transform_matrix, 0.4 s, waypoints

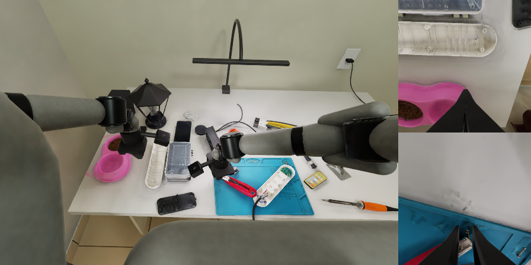R 445 -17 17, 0 0 -100, 95 32 0, 14. L 449 251 133, 0 0 -100, -100 -1 0, 0. Base. Camera 61 60 658, 69 -1 -73, 0 -100 1
right matrix: -0.323 0.946 0.001 0.445 0.946 0.323 0.000 -0.017 -0.001 0.001 -1.000 0.017; gripper: 0.014
left matrix: 0.013 -1.000 -0.003 0.449 -1.000 -0.013 -0.001 0.251 0.001 0.003 -1.000 0.133; gripper: 0.000
base: 0.000 0.000 0.000

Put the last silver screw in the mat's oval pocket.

right matrix: -0.324 0.946 -0.001 0.445 0.946 0.324 0.000 -0.016 0.000 -0.001 -1.000 0.015; gripper: 0.000
left matrix: 0.011 -1.000 -0.003 0.449 -1.000 -0.011 -0.001 0.251 0.001 0.003 -1.000 0.133
